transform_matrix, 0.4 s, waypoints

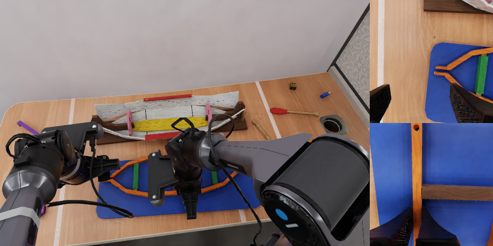R 188 -27 20, 0 1 -100, 100 -5 0, 9. L 228 201 88, 24 5 -97, 7 -100 -4, 69. Camera -31 6 646, 56 -7 -83, -12 -99 0
right matrix: 0.045 0.999 -0.002 0.188 0.999 -0.045 0.007 -0.027 0.007 -0.003 -1.000 0.020; gripper: 0.009
left matrix: 0.969 0.068 0.240 0.228 0.056 -0.997 0.054 0.201 0.242 -0.039 -0.969 0.088; gripper: 0.069

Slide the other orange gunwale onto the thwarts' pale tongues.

right matrix: 0.032 0.999 -0.003 0.196 0.999 -0.032 -0.002 -0.030 -0.002 -0.003 -1.000 0.020; gripper: 0.000
left matrix: 0.969 0.066 0.238 0.228 0.055 -0.997 0.054 0.201 0.241 -0.039 -0.970 0.088; gripper: 0.070
